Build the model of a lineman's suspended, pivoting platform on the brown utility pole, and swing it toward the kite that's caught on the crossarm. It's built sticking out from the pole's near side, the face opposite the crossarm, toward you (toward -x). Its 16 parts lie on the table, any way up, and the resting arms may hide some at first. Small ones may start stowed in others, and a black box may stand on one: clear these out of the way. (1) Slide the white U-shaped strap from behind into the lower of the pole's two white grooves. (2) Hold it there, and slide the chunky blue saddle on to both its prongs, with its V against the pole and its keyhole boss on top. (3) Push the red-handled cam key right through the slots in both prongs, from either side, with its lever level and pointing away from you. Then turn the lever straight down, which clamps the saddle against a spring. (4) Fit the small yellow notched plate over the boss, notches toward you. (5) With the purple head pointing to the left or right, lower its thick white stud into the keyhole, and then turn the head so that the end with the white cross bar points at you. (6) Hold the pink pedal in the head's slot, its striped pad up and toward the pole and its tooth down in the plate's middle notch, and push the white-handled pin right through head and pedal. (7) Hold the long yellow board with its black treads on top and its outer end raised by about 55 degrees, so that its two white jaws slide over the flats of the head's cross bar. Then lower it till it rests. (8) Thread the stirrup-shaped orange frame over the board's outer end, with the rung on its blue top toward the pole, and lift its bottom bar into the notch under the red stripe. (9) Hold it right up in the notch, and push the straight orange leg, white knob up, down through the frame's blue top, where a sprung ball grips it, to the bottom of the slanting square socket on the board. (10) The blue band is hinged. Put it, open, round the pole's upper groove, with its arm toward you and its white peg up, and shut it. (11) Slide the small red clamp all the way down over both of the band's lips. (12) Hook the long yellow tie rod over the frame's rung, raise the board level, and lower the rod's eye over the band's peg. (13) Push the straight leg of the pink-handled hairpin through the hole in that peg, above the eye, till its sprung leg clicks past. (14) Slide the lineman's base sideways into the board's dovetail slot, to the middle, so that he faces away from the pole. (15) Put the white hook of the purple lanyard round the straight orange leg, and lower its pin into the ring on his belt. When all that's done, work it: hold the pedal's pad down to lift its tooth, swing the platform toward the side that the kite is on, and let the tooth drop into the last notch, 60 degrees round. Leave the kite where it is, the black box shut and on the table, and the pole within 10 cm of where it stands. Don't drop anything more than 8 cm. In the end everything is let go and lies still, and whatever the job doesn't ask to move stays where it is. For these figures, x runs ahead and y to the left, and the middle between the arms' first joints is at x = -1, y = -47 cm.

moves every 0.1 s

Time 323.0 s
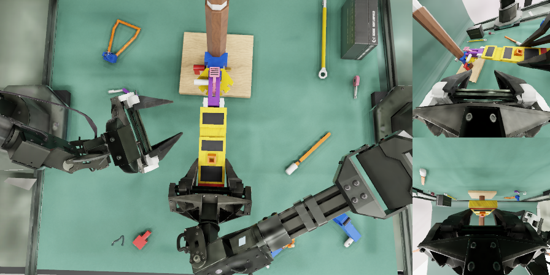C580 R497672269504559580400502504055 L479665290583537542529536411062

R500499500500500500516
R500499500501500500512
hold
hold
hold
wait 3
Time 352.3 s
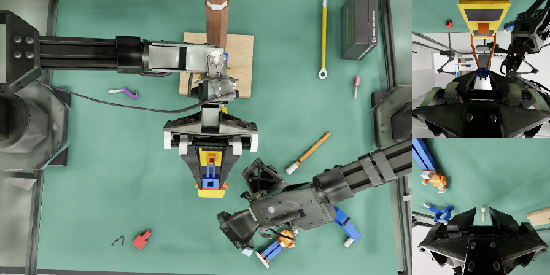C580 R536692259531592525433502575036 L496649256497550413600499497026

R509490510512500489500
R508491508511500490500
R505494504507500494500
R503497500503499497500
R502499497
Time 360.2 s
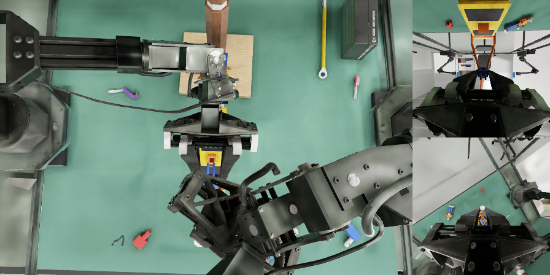C580 R493617238452584475423473558013 L496649256497550413600499497026

R506495502500499506490
R505494501499499506490
R504492498499499505490
R503492498499499503490
R502491498
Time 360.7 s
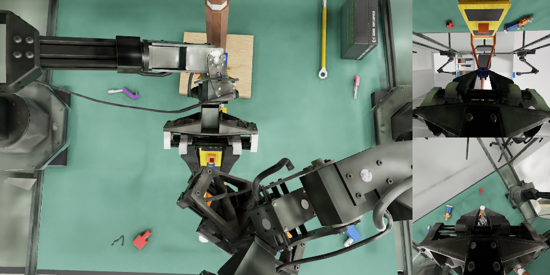C580 R494617239449582475424470558013 L496649256497550413600499496026

R502491498
R502492498
R502491498
R501492498
R500493498
R500495498
R500497497
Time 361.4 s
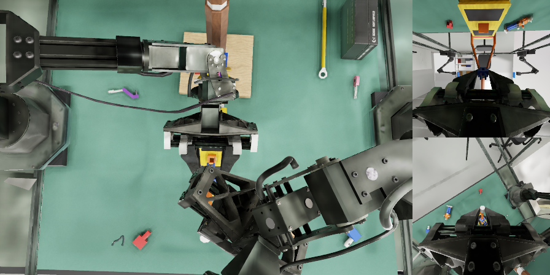C580 R495616239448582475424469557013 L496649256497550413600499497026

R500496498
R500498499
R500498499
hold
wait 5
R500500501500506503490
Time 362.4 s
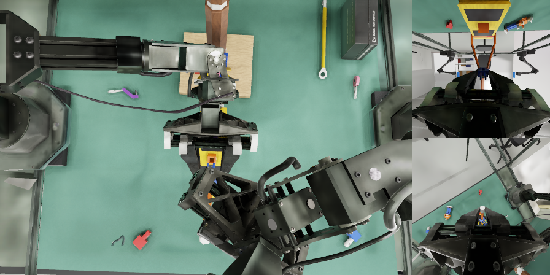C580 R494615239447581475425469558013 L496649256497550413600499497026

R499499501500511507490
R501502499501514508490
R501505499502515509490
R501505500502516509490
R500506501502516509490
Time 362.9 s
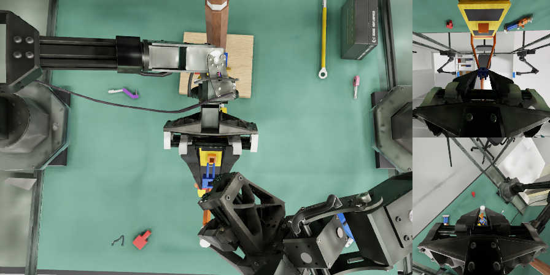C580 R494614238432572488445461574013 L496649256497550413600499497026

R500505503502516509490
R500505503502516509490
R500504503503516509490
R500505503503516509490
R501506502504516509490
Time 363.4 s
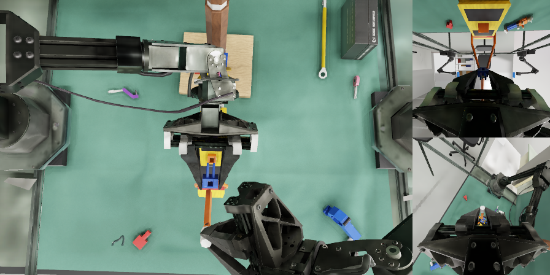C580 R495613238421561506472455585013 L496649256497550413600499497026

R500507503504517508490
R498509503504517508490
R497512502504516507490
R498512501505514506490
R498510501505512505490
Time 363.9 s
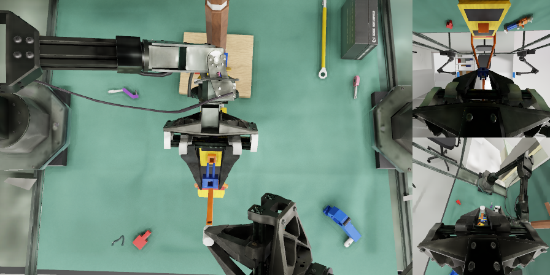C580 R495613239418551526498453588013 L496649256497550413600499497026

R497508502504507503490
R496505502503503502490
R496505502
R497506501
R497507501
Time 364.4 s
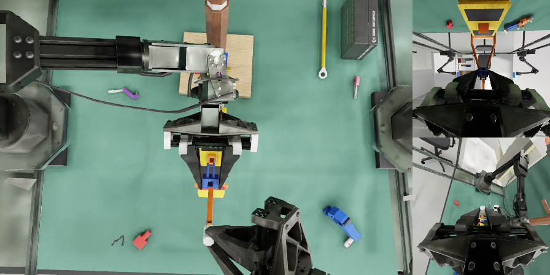C580 R495613239418549529503452587013 L496649256497550413600499497026

R497506501
R498507501
R499505501
R499505501
R500504501
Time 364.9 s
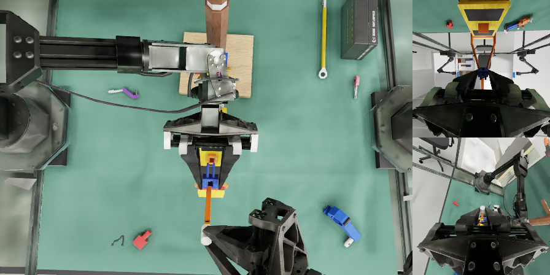C580 R495614239418548531503450587013 L496649256497550413600499497026

R500502501
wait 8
R499502502
R500502503
R500503503
R500501504
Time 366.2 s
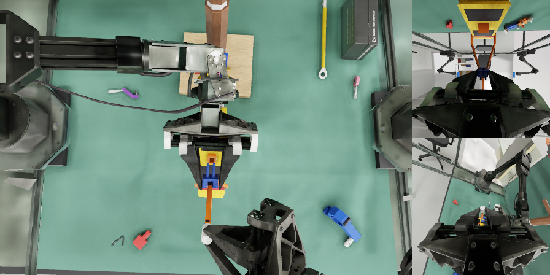C580 R495617239418549531502450586013 L496649256497550413600499497026

R500500505
R500499506499501501490
R499499507
R501499508
R500501508
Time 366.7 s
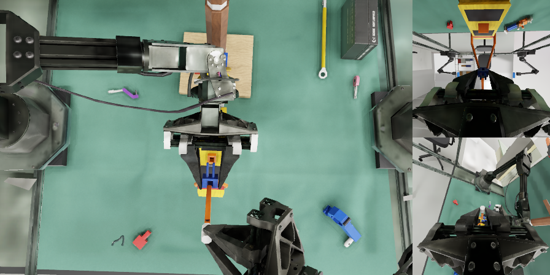C580 R495618239418548530502449586013 L496649256497550414600499496026

R500502509
R500503509
R499504510
R499505510499503499490
R499504509499502499490
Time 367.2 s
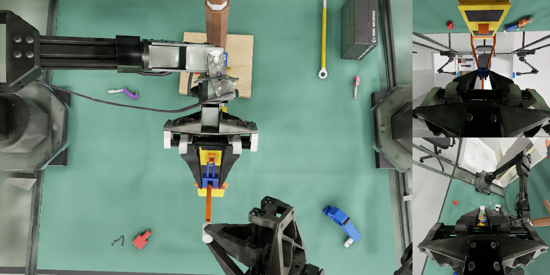C580 R495618239417548530502450586013 L496649256497550414600499497026

R499503509499503499490
R499504509499503498490
R498503509499502498490
R498504509499502499490
R499503508
R499503508
R499503507
R499503507
R499503506 L500499498
R498503507
R498502506
R499502506
R499503506
R498503506
R498502505
R498503506
R499503506
R499504506
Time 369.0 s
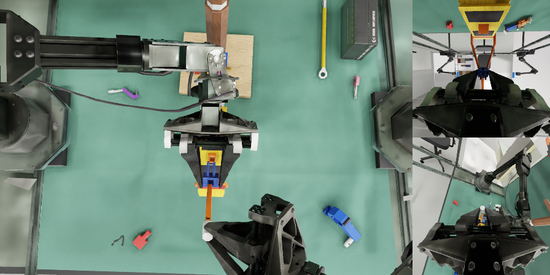C580 R495617240417548529502451587013 L497649256498550413600500497026

R498502506
R499502505
R499501504
R499499502
R499499501
R499496500
R499495499
R499495498
R499495498
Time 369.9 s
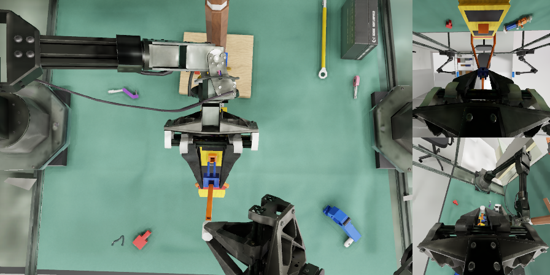C580 R495617240419549531503451587013 L497648256498549413600499497026

R499495498
R499496498 L499502500
R500495497 L498501500
R499496498
R499496498
R499496498
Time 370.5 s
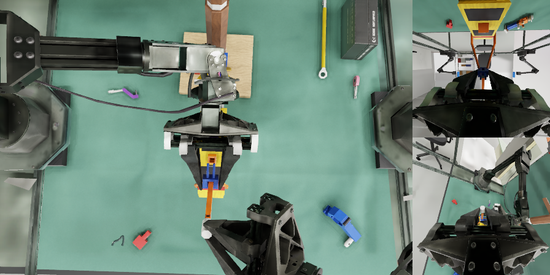C580 R495617240419550532503450587013 L496648255497549413600499496026

R500494496
R501494496 L500501502
R501496496 L501501503
R501496496 L500501503
R501498498 L500500502
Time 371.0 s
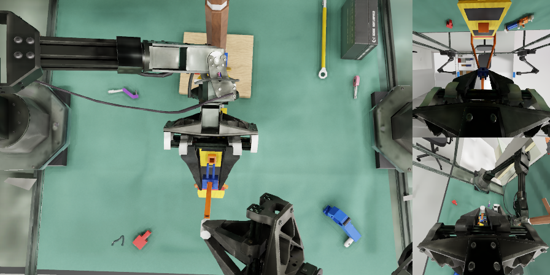C580 R494616240419549532504450587013 L496648255497550413600500496026

R501499497 L500501502
R501499497 L501500502
R501499498 L500500502
hold
L500500502
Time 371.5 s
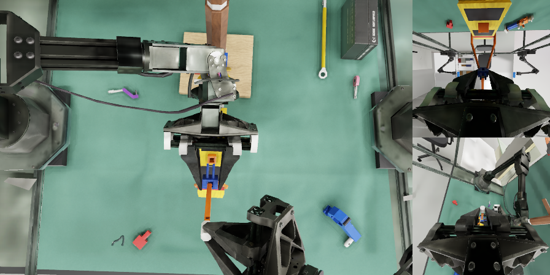C580 R494616240419549531503450587013 L496649255497550413600500496026

hold
R500500502
R500500503
R500501504
R501502504
R501502505
R501503506
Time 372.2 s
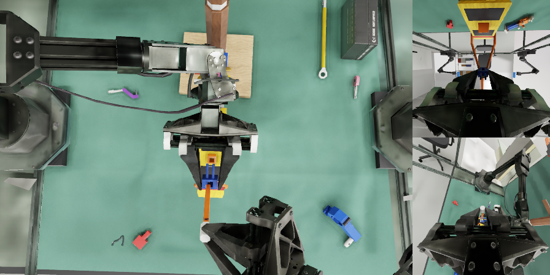C580 R494616239418549531503450587013 L496649255497550413600500496026

R502504506
R502504506
R502504506
R501504506
R501504507
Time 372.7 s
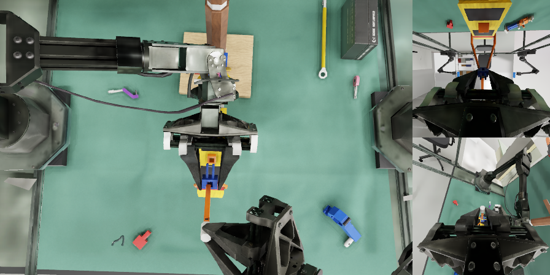C580 R494617239418548530502450587013 L496649255497550413600500496026

R501504507
R501504507
R501504507
R501504507
R501504507
